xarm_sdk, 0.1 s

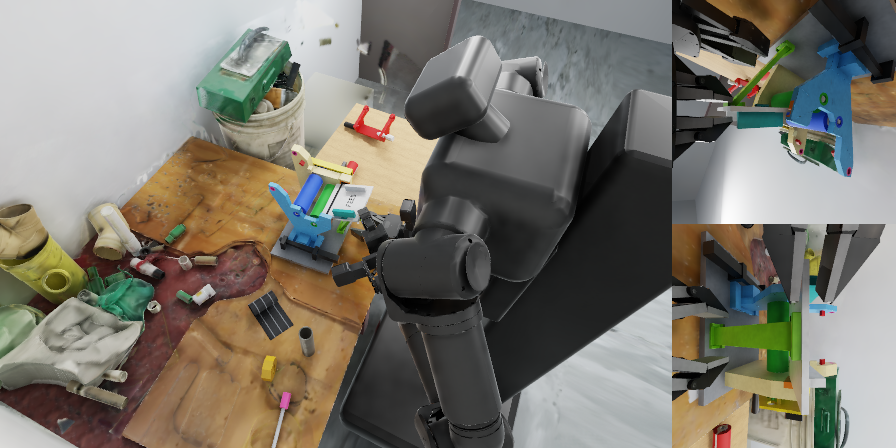R 240 -92 70, 98 9 -16, 10 -100 1, 46. L 208 -51 179, 65 -74 -19, 31 2 95, 17. Camera -1 540 1028, 25 -52 -82, -90 -44 0
right.set_servo_cartesian([240.2, -91.9, 70.0, 177.4, -80.8, 8.0])
right.set_gripper_position(366)
left.set_servo_cartesian([208.3, -50.9, 179.1, 101.4, 14.0, 44.1])
left.set_gripper_position(139)

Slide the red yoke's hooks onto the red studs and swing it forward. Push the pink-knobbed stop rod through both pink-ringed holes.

right.set_servo_cartesian([228.6, -113.8, 78.6, 167.8, -75.4, 18.4])
right.set_gripper_position(559)
left.set_servo_cartesian([198.7, -34.9, 180.1, 100.9, 14.5, 40.6])
left.set_gripper_position(142)
